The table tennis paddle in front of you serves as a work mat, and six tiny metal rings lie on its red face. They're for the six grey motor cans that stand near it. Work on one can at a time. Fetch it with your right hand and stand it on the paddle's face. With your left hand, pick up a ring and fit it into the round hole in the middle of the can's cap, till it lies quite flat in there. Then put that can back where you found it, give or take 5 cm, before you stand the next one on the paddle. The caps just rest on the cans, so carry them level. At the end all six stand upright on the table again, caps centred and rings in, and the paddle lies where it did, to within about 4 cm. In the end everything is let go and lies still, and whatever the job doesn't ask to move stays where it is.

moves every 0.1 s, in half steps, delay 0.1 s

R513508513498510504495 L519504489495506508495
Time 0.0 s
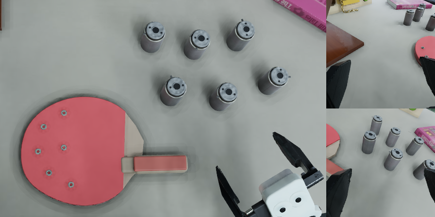C573 R555657282459535584582474551081e568646197 L458662298569521569571496430081e437652219

R524516524497518508495 L538506477491510515495
R536526533493530514494 L555508466486518527494
R538530533491536515494 L561508462484520531494
R538530531491540517494 L561510462481522535494
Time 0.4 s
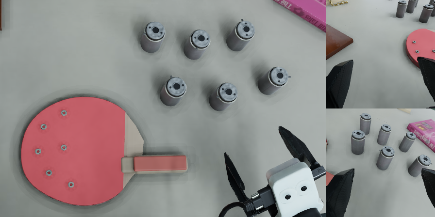C573 R560660287470535589590480539073e567649200 L466664294571534561565500424073e435650218

R534530529491540519494 L559514462479522535494
R532528526491536517494 L555514464479522535494
R530524524491534515494 L551512464481522535494
R526524522491530513494 L549514463479522535494
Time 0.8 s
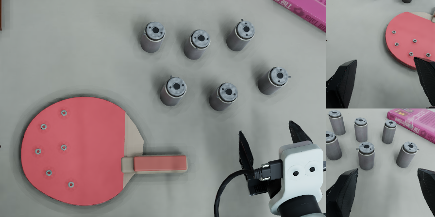C573 R566664292487536592598491517064e564653205 L476665287570555546553503415065e433646222

R523522520491526513494 L547514463479522537494
R521520518493522512494 L545518463477520536494
R517518515495518510494 L545522461477518536494
R517514513495514508494 L541522463480516533494
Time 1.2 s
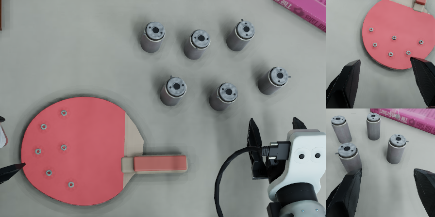C573 R570668296498539592600498503056e562656210 L485667281562572530540504408056e433642232

R515510513498512506494 L539520463482514529494
R511508511498510504494 L535518466484512525494
R507506511500508504495 L532516470486510521494
R503502508 L528516474489506515494
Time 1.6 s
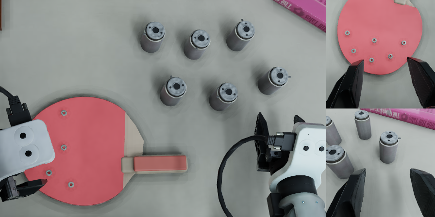C573 R572670297503540591600501497048e561657212 L493669275553583518530501405048e438639242

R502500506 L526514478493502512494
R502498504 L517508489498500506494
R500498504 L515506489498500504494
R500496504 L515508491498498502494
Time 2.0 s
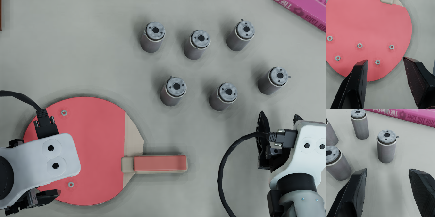C573 R573671298503541591600502496047e560657213 L496671273549586516529501404039e441639246

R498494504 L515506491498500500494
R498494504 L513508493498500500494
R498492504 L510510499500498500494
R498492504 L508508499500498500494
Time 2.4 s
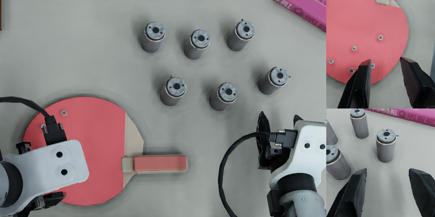C573 R573671298503541591600502496047e560657213 L498672271549586515529500404031e442638247

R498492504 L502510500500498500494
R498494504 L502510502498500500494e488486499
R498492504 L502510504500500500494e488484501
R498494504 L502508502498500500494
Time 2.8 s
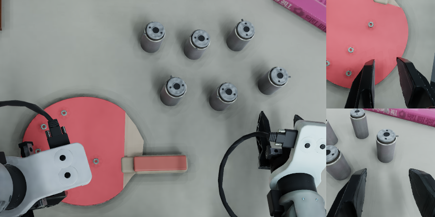C573 R573671298503541591600502496047e560657213 L498675271548586515529501404022e441638246

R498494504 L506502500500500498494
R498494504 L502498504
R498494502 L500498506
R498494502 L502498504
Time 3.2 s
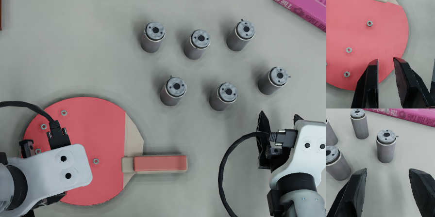C573 R573671298503541591600502496047e560657213 L498675270548586515529500404017e441637246

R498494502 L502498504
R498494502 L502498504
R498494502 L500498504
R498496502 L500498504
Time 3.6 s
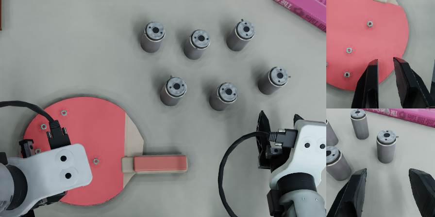C573 R573670298503541591600502496047e560657214 L499675270549586515529500404017e441637246

R500496502 L500498504
L502498504
L502498504
L502498504
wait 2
R501504520
R501512538
R502524550 L500498504
R506532551
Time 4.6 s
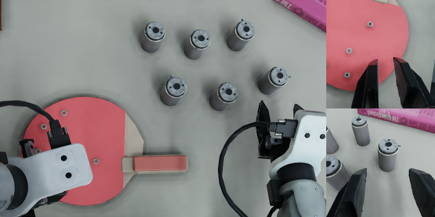C573 R573671304503539592600502496047e560657218 L499675270549586515529500404017e440636247

R504532548 Le490480503
R503530546 Le488474505
R501526538 L514502507
R502524532 L529508514
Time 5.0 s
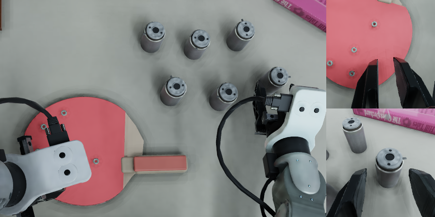C573 R574675312503540592600503495047e560657225 L499675271548586516529501404017e441634248

R501516518498500498494 L534510527
R499510508498500498494 L530510532
R498502502498498500488 L528510530e524486524
R496502502498498500488 L526508528e522484522
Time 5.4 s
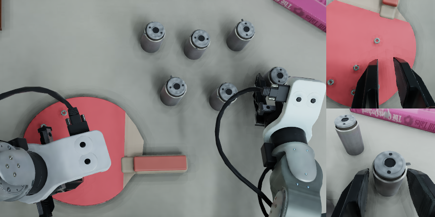C573 R574677314504540591600502495038e560656228 L505676276549586515528501404017e445634251

R498500504500498500488 L520514522
R496502504500498500488 L519518515
R496502502500498500488 L511518513
R496500502498500500494 L507514511
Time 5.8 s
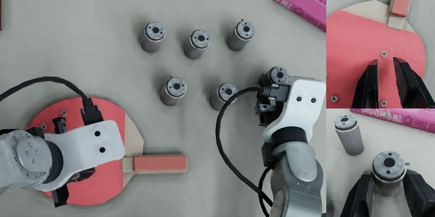C573 R574677314503540591600502495031e560656228 L508679279548586515529500404017e448633254

R496488502498500500494 L504510506
R496476502498498500494 L502510504
R496464502500498500504 L502508502
R496456506 L502506502
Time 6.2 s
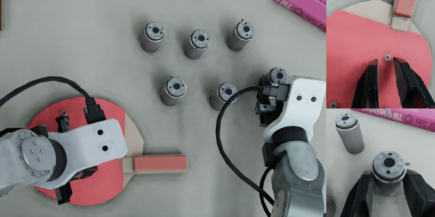C573 R574675314503543590600501496031e560656228 L508681279548586515529501404017e448633254

R494458506
R496466506
R498468506
R498476506
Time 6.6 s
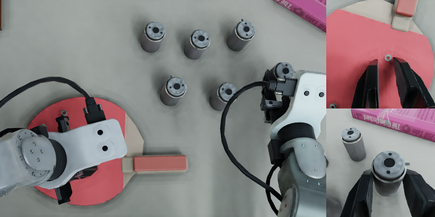C573 R574670314503543590600502496031e562655229 L508681279548586515529501404017e448634254

R498478504 L502504500
R496480504 L502504500
R496486506 L502504500
R496494506 L500506498
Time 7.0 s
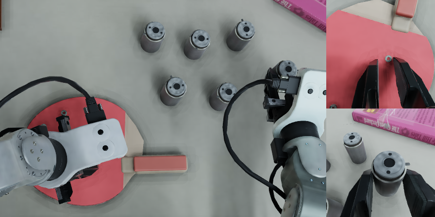C573 R574668314503543590600502496031e562655229 L509681280549586515529501404016e448634254

R498498506 L500506498
R496500506 L500506498
R496500504 L500506498
R496498504 L500506498
